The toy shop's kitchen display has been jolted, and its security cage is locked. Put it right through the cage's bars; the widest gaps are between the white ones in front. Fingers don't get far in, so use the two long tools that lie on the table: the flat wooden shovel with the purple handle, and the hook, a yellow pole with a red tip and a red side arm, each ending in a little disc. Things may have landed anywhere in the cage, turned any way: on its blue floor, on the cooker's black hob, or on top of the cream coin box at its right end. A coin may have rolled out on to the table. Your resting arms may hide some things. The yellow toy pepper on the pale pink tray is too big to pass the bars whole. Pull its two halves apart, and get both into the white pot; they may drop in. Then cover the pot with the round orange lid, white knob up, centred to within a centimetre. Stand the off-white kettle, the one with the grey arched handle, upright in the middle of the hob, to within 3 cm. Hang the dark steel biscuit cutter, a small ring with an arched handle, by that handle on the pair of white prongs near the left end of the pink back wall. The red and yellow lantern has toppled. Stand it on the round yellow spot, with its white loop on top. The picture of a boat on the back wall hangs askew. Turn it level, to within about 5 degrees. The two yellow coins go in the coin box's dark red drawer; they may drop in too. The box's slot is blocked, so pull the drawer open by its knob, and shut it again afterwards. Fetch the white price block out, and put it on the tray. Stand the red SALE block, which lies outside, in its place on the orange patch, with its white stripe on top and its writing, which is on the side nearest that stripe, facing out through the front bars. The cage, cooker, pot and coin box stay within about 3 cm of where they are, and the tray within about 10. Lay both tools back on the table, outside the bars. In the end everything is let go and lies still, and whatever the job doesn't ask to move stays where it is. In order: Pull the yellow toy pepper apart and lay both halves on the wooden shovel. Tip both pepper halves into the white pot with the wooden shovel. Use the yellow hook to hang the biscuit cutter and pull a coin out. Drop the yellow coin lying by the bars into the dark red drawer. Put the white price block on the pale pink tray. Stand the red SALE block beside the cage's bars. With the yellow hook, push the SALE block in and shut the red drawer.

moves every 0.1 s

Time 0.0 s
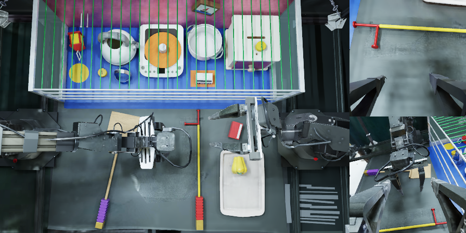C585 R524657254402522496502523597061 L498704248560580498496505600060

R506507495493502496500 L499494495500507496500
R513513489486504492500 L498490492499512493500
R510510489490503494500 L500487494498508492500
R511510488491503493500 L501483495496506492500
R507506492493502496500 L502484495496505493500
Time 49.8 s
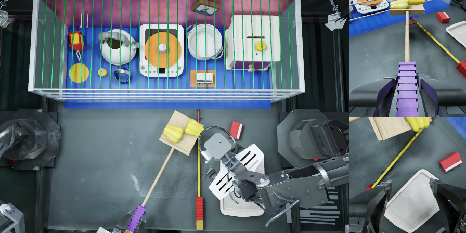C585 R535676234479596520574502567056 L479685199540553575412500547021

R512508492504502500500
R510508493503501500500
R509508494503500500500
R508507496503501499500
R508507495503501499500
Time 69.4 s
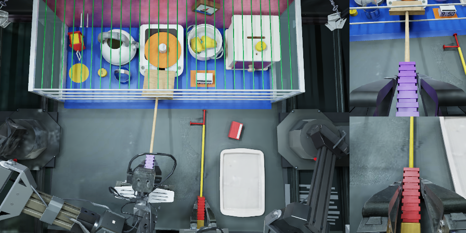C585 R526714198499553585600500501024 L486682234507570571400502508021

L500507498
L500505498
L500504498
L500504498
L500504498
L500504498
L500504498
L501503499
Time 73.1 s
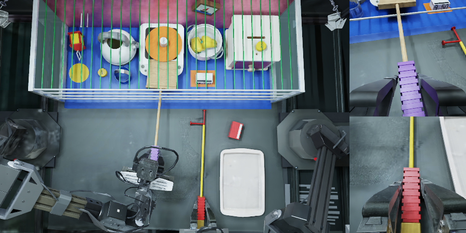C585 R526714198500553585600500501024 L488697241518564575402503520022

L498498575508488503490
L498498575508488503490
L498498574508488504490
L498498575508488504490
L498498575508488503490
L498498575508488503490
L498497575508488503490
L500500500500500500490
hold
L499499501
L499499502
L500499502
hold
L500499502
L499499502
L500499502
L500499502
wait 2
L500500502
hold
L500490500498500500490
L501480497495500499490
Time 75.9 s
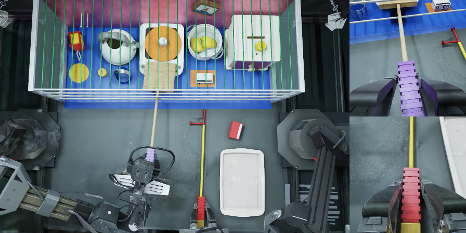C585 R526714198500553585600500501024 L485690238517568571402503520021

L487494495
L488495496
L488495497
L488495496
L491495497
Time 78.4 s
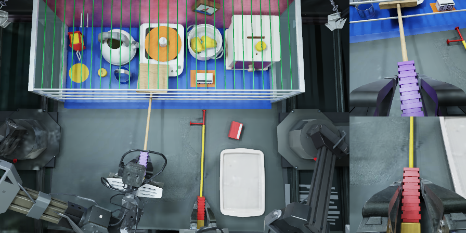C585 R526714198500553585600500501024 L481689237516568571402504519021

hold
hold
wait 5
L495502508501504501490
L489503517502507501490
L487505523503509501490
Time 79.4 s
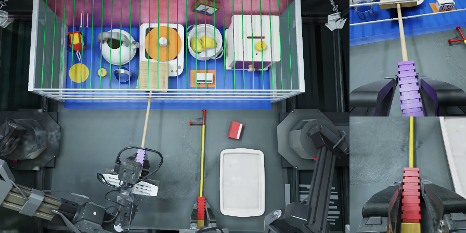C585 R526714198500553585600500501024 L478690239520568571403504524021

L486506526504510501490
L486508528504509502490
L487508530504508502490
L493507527504505501490
L497506523503503501490
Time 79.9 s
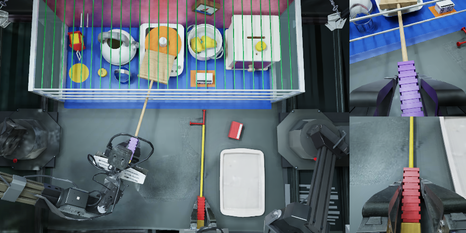C585 R526714198500553585600500501024 L473692249528565571407501536021

L501506520503501501490
L502507519
L503508519503500502490
L503509519503500502490
L502507515502499502490
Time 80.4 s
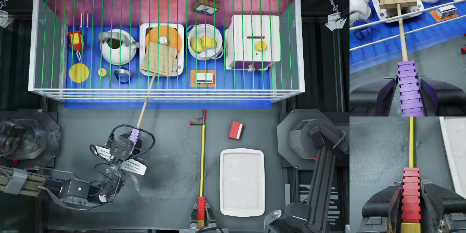C585 R526714198500553585600500501024 L474693255530563572407501538021

L501505509
L498501494500499501490
L497498482499500501490
L498497482
L500495480498501500490
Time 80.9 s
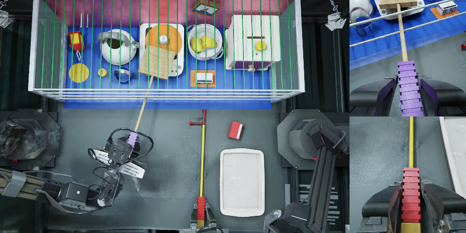C585 R526714198500553585600500501024 L472693252529564571407500537021

L500495483
L499496484
L501497488
L501495488497500501490
L500492487496500501490
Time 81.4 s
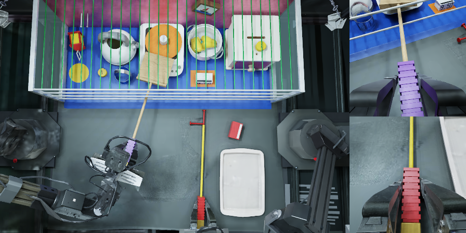C585 R526714198500553585600500501024 L471692246528566569407501537021

L500495491497499501490
L499500497500499502490
L501502500
L502501500
L503502499
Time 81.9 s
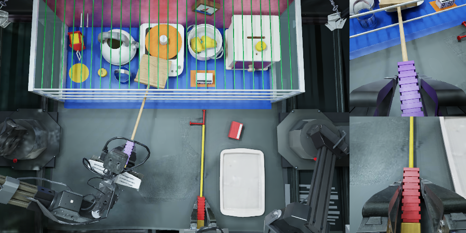C585 R526714198500553585600500501024 L470691245527568569407501536021

L502502500
L503502500
L502502499
L503502499
L503502500
L503502499
L503502500
L503502500
L503502499
L503502499
L502502499
L503501500
L503502499
L502502500
L503502499
L496503499500503501490
L491503499501505501490
L489504500501505501490
L490503500501505501490
L491503502501504501490
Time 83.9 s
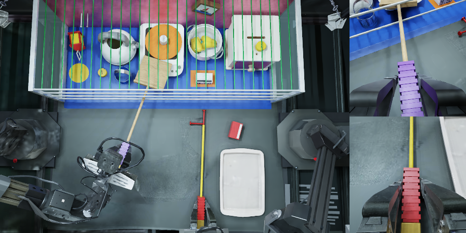C585 R526714198500553584600500501024 L466691245531568567409500542021

L492502502501503501490
L492502502501503501490
L495503502
L498502503500501501490
L500500504498500502490
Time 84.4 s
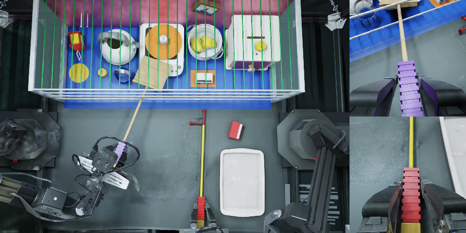C585 R526714198500553584600500501024 L464691245533568565411501545021

L500500504
L499501505
L499503504
L499503503
L500504504
L500504504
L500504504
L499504504
L499504504
L499504504
L500503504
L500503503
L500503503
L500503504
L500503503
L500503503
L500503504
L500503504
L500503503
L500503503
L501503506
L502502508
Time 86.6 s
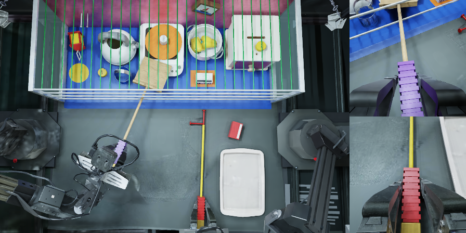C585 R526714198500553584600500501024 L463690245533570564411501545021

L502503509500499502490
L502503510
L502504511
L502505511
L503508512502499503490
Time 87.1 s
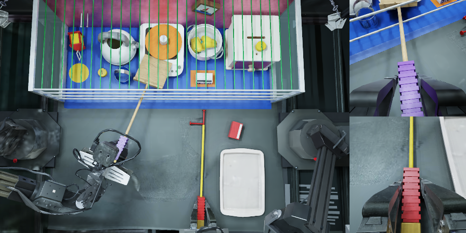C585 R526714198500553584600500501024 L464691248532571563410502544021

L503509513503499503490
L502511512503499503490
L502511511503500503490
L502511512503499503490
L502510511503499503490
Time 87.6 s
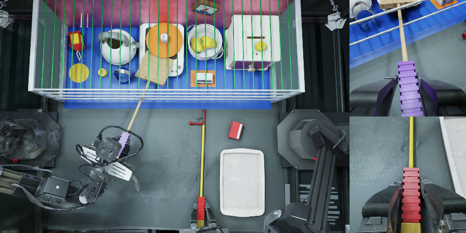C585 R526714198500553584600500501024 L465692251532570564410501544021

L501507508502499502490
L500503504501500501490
L500503504
L500502504
L500503504
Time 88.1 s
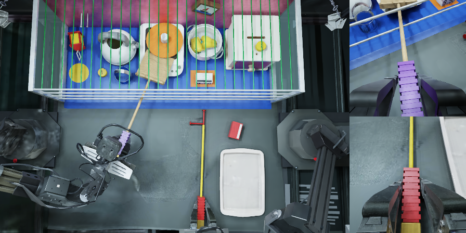C585 R526714198500553584600500501024 L466692252532570564411501545021

L500503504
L500503504
L500503503
L500503503
L500503503
L500503503
L499503503
L500503502
L500503502
L499503503
L500502502
L500503502
L500502502
L500502502
L506506506502498501490
L512509510503496501490
L517509512503495501490
L519507512502495500490
L518506513501496500490
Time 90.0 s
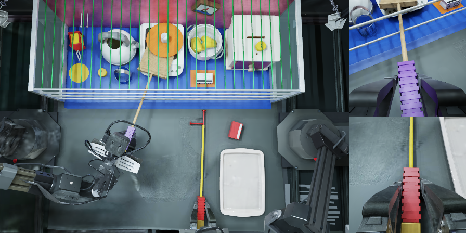C585 R526714198500553584600500501024 L470695256529568568409498541021

L517505515501496500490
L516505516502496500490
L517505516502496500490
L517506515502497500490
L516505514501497499490
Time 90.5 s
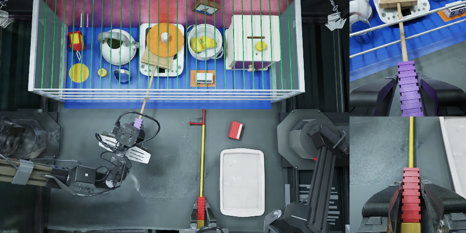C585 R526714198500553584600500501024 L475697262525566571407498536021

L513503511
L511503509501498500490
L510503508
L509504508501498500490
L509503508
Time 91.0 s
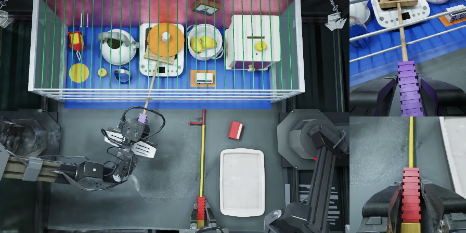C585 R526714198500553584600500501024 L478698266524565572406498534021

L509502507501498499490
L505500504
L503497501
L503497501
L503497500
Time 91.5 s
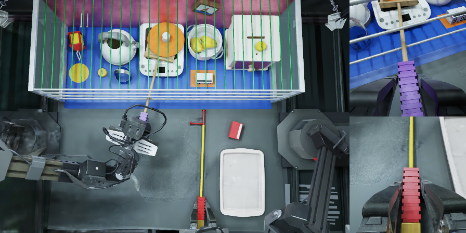C585 R526714198500553584600500501024 L479698267524565572406497533021

L503497500
L503497500
L504498500
L504497500
L504497500
L504497500
L504497500
L504497500
L502499500
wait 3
R504489498
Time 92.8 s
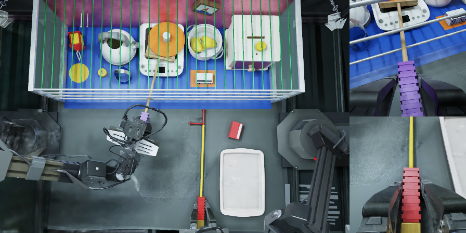C585 R526714198500553585600500500024 L479697267524565573405498533021

R508477497500499500490
R519469497499496500490
R527465496498494501490
R523474495498494502490
R527481496498493502490 L500501498501501500490
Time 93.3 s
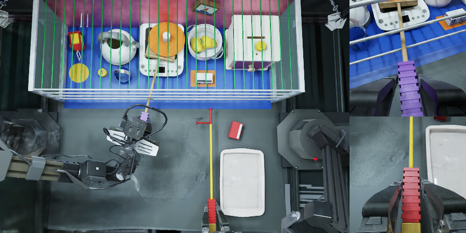C585 R534705198496554584600499505024 L479697267524565573405498532021

R532483500498493502490 L499503495
R537483501497492501490 L500504493503501501490
R526487499498494501490 L499503493
R525485500498493501490 L499502492503502500490
R528482503499493501490 L498500492503503499490
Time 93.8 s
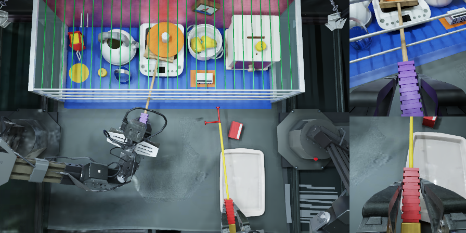C585 R547699199488555582599499515024 L479698266523563574405497532021

R530480503499493501490 L497501493504503500490
R523478501500494501490 L494499495504504499490
R515478501501496501490 L491498497504504499490
R509479503501497501490 L491497498504504499490
R506482503 L492494498503504498490
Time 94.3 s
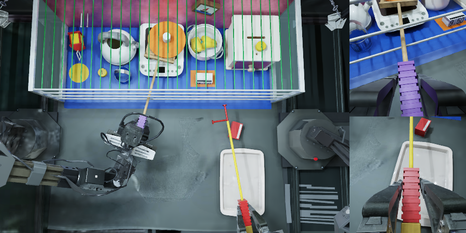C585 R555691201483556581598500521024 L478698265527559577406497535021

R504485501502498501490 L493495498503504498490
R503487500 L494496498502504499490
R502488500 L494497498502504499490
R502489499501498500490 L494498498501503499490
R501488499 L495498498502503499490
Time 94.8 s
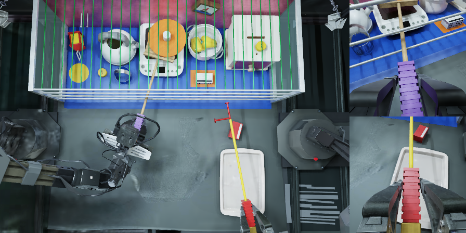C585 R556686201482554582598499521024 L476697266530556577407497537021

R500492499 L496498498
R499496500 L496498499
R499498499 L496498499
R499498499 L497498498
R499498499 L497498497
R499498499 L497498498
R499498499 L497499498
R499498499 L497498498
R499498499 L497498498
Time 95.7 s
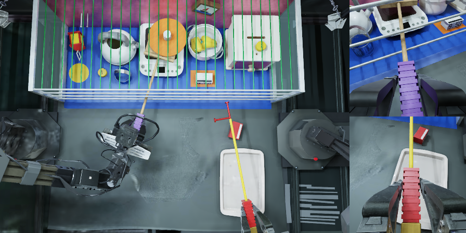C585 R556685202482554582598499522024 L476697266531555578408497538021

L497498498
L498499498
L498499498
hold
hold
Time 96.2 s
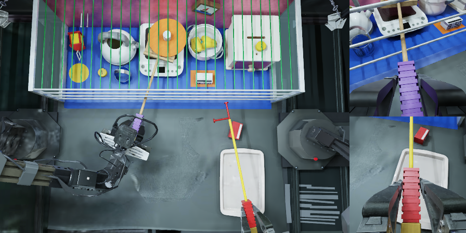C585 R556685201481554582597500523024 L475696266531555578408497539021

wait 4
L509502501500502501490
L518504503499505502490
L524503506499507502490
L525503511499506502490
R494500513500501501490 L525502513500506501490
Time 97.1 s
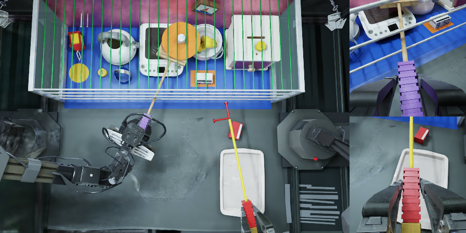C585 R556685202481554582597500523024 L482697267538556573412497548021

R488499527500503501490 L526502513500506501490
R483500538500504501490 L523501511500505501490
R481501543500504501490 L519502510499503501490
R484502537501503501490 L515501509499502501490
R485501536501503500490 L514501509499502501490
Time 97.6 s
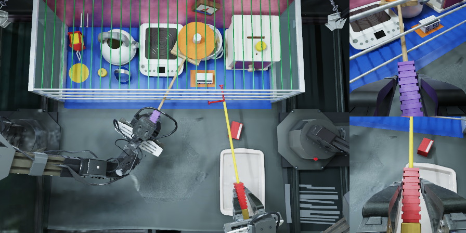C585 R549685215483554582598502520024 L489696270542558570416496554021

R485502538501503500490 L514501508
R486501535501503501490 L513501508
R487502537501503501490 L514501508499501500490
R488502539 L514501509498501501490
R491502533 L512502508
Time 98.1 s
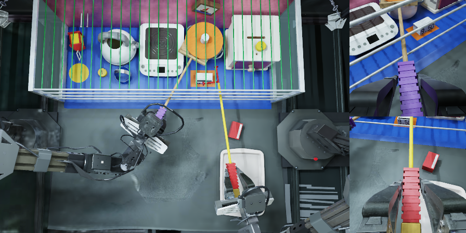C585 R544684230484554583598503517024 L493696271544559568418496557021

R493502536501502500490 L507500507
R496503539500502501490 L503498506500499499490
R498503530 L503497505
R499502533 L503497505
R500502538500500501490 L502499505
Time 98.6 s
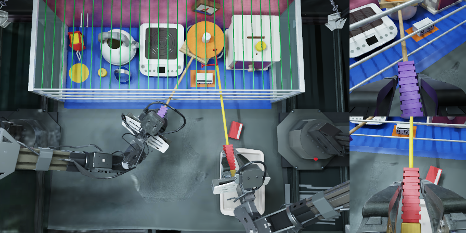C585 R542684243484555582599506516024 L494696272544559568418496557021

R500502530 L502498505
R500503530 L502498505
R500503528 L502498505
R500503528500501500490 L502498505
R500503523 L502498505
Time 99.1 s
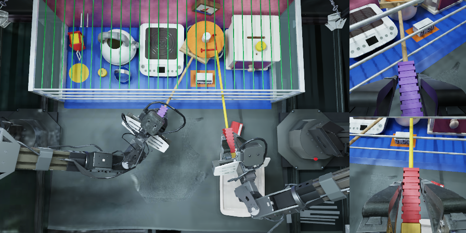C585 R542684255483556581598508515024 L494696272544559568418496557021

R500503519 L501499504
R501504516500500499490 L502499502
R501503516499500499490 L502499501
R501504513 L502499500
R500504511497501498490 L502499500
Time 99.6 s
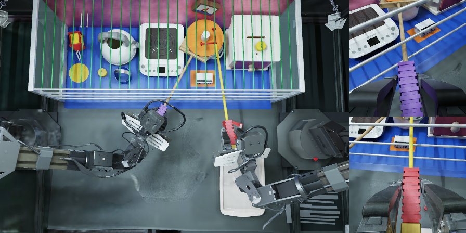C585 R542684260482558580598509516024 L494696273543559568417496556021

R500504510496501498490 L502499500
R501503510495501498490 L502499500
R501503511495501498490 L502499500
R502504508497501498490 L502499500
R502505506 L502499500
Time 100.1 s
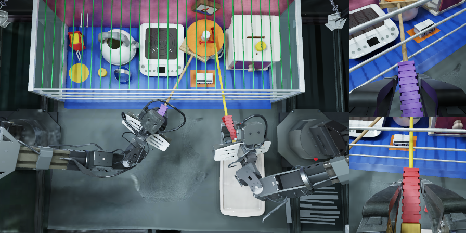C585 R542683263482563575598510515024 L494696273544559568417497556021

R502506503
R501506503
R501505503
R501505503
R501505503
R501505503
R501505503
R501505503
R501505503
R501504502
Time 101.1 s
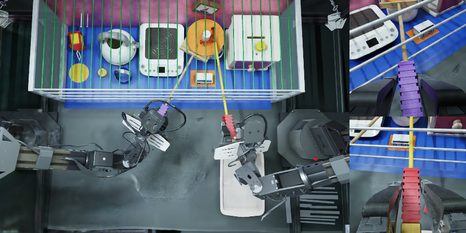C585 R542684263483563576599510514024 L494696273544559568417497556021

R500503501
hold
hold
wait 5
R501500500499499499490
R501500500
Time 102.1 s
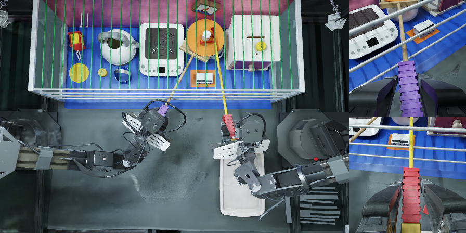C585 R542685263484564576599508515024 L494696273544559568417497556021

R502501501
R503500501498500500490
R503499502 L501501492
R502498501 L502502485499501500490
R501499500 L502501481
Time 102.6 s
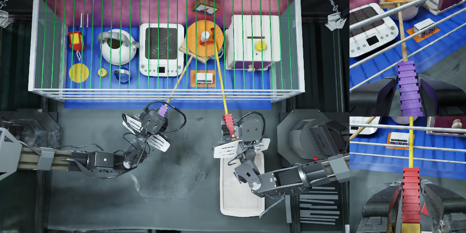C585 R543685264484565575599507515024 L494696272543559568417497555021

L502501478
R501498500 L501500478
R501498501 L500500478
R501498500498500501490 L500500477
R501498500 L501499477
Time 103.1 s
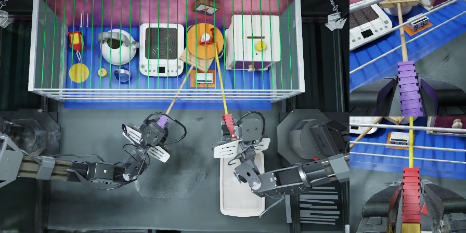C585 R543685264484565574599507515024 L494696264543559568417497556021

R501498500 L501499477
R501497501 L500499477
R501497501498501501490 L500499477
R500497501 L500499477
R500497501 L500499477499501501490
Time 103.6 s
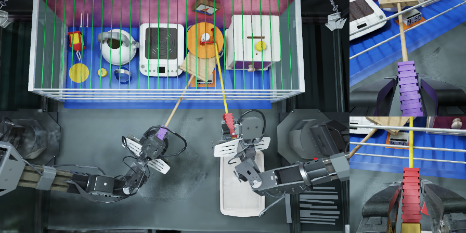C585 R543685264485566574599507514024 L495696256543560567417497556021

R500497500 L500498477
R500497500 L499498477
R500497500 L498498477
R500497500 L497498477
R500498500 L496499479
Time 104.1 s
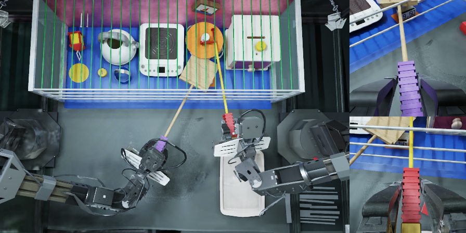C585 R543685264485566573599507514024 L494696248543560567417497556021

R501498500 L497499484
L497498486
L498498488499501500490
L498498488
L498499487
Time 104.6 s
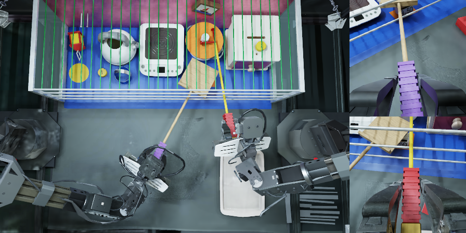C585 R543684264484566573599508514024 L493695243543561567417497556021

L498499490
L498497495
L498495500500500499490
L499496500
L498496500
L499496499
L499496499
L499496499
L499496499
L499496499
L499496500
L499496499
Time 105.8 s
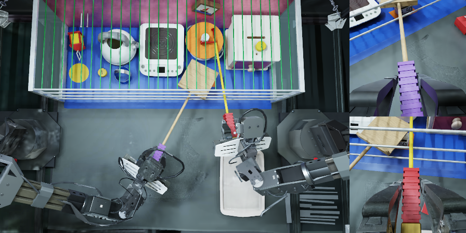C585 R543684264484567573599508514024 L493695242543561567417497556021

L499497500
hold
hold
hold
hold
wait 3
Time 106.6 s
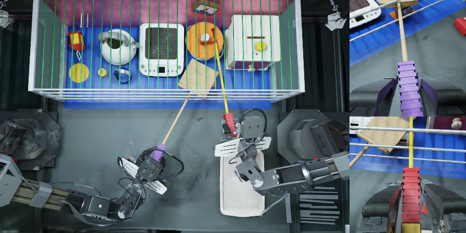C585 R543684264484567573599508514024 L493694243544561567417498556021

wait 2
R505500496503498502490 L492504487
R512500494506497505490 L484507474501500501490
R509500493505496504490 L486507477
R507500493506496505490 L485506473
R508501496508497506490 L484506472
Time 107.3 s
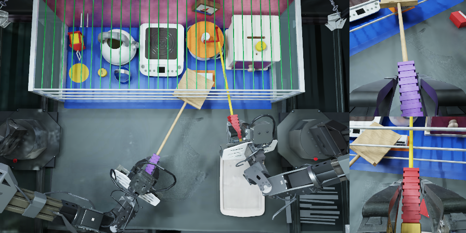C585 R547685263479560577598513517024 L487694234544560567417498556021

R506500497506497504490 L488506480
R496502497507497501490 L489504473500499501490
R488504500508498499490 L488502467
R485506500508498498490 L487503468499497501490
R481505499508498498490 L486503463
